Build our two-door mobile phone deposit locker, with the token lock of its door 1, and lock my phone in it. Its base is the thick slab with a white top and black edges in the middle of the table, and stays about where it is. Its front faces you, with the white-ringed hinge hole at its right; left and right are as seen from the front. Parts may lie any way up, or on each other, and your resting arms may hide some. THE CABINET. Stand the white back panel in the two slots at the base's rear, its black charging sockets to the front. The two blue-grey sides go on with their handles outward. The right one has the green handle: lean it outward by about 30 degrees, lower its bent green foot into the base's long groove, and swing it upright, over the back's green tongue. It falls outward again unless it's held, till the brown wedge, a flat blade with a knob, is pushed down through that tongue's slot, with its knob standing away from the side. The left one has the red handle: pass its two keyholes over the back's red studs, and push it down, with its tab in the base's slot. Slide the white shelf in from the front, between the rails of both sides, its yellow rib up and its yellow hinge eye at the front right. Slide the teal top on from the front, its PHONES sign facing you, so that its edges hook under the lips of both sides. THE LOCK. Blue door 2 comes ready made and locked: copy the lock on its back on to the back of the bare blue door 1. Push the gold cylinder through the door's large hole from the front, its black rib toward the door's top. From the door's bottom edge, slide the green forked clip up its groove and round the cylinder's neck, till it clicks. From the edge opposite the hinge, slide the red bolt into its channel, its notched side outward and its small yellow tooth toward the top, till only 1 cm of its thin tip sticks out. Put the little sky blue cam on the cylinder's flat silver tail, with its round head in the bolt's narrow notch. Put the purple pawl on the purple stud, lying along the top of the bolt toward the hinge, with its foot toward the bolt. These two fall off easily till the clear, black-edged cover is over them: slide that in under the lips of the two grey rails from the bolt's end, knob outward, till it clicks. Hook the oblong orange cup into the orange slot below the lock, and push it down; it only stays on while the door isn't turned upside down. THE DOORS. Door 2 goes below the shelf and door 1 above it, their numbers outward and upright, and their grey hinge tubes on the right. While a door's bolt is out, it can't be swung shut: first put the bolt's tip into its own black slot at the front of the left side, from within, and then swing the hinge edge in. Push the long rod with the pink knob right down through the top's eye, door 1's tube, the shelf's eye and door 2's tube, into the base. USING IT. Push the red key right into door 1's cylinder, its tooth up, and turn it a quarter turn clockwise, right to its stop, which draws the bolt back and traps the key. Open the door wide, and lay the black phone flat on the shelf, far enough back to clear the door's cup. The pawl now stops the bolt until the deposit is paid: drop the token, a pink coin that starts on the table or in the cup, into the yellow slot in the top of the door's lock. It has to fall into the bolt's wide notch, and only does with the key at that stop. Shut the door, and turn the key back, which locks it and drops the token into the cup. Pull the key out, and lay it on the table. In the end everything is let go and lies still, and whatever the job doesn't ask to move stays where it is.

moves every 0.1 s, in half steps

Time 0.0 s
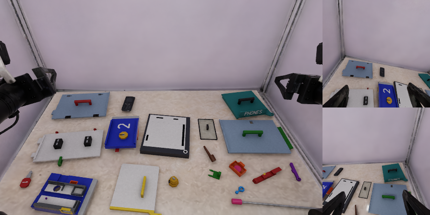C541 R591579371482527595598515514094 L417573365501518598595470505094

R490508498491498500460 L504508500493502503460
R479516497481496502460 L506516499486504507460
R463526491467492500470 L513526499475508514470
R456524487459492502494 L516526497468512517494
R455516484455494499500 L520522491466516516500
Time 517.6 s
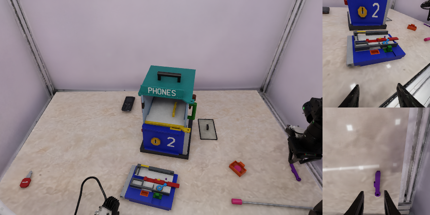C541 R619656358500600502600500497031 L474656311548540578587485454060

R516508501496506497500
R515506499496506497500
R515506499496504497500
R513506500
R510502502
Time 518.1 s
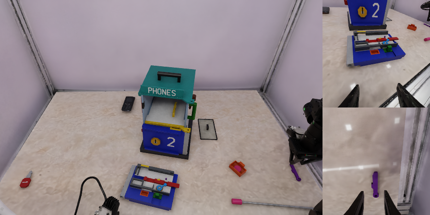C541 R620657358501600501600499495031 L474656311548540578587485454060

R506498504
R503496505
R503496505
R501496506
R501496506
R501496506
R500496504
R500496504
R500496504
R500496504
R499508503502504499500
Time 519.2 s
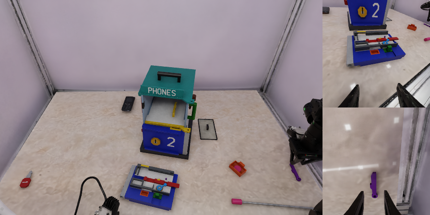C541 R621657358502600501600498494031 L474656311548540578587485454060

R499520498
R498522496500506500500
R498530490
R494536483495502503500
R494540478493502503500
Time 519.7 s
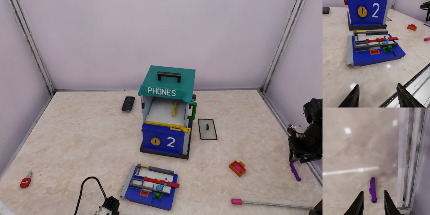C541 R621659360503600504600498492031 L474656311548540578587485454060

R493540477493502503500
R494538478493500503500
R492538477493500503500
R492534477493500503500
R491530476493500503500
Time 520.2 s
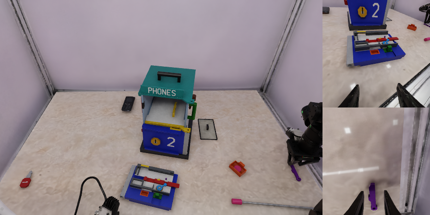C541 R621662360503600503600498492031 L474656311548540578587485454060

R492524477493500503500
R492520477493500503500
R491520476493500503500
R490520474493500503500
R492516477493500503500
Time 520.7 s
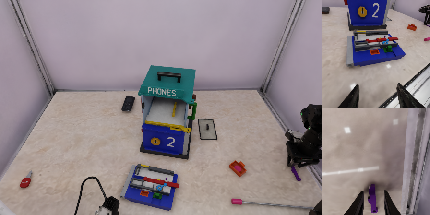C541 R621664359502600502600498492031 L474656311548540578587485454060

R495510485
R497504495
hold
hold
hold
hold
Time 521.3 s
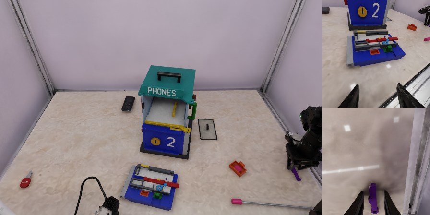C541 R621665358502600501600498492031 L474656311548540578587485454060

R500500500500500500468
R500500500500500500468
R500500500500500500483
R500498500500500500488
R500498500500500500488
